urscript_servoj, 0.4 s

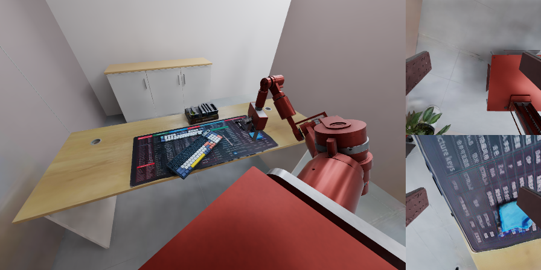R joints 149 -28 -104 -68 52 126 -66, 393 -669 102, -1 0 -100, 77 -64 0, 94. L joints -123 -87 102 -110 -15 142 -21, 445 412 78, -2 0 -100, 0 -100 0, 94. Torso joints 589. Base. Head -40 40. Camera 93 -36 631, 59 -49 -64, -65 -76 0
servoj([2.6043, -0.4933, -1.8144, -1.1928, 0.9115, 2.2005, -1.1589]) # right
rq_move(0) # right
servoj([-2.1429, -1.5258, 1.7850, -1.9152, -0.2579, 2.4700, -0.3579]) # left
rq_move(0) # left
set_torso([0.589])
set_base([0.000, 0.000, 0.0000])
set_head([-0.6959, 0.6973])

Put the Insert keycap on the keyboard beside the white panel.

set_base([0.019, 0.007, 0.0365])
set_head([-0.6950, 0.6961])
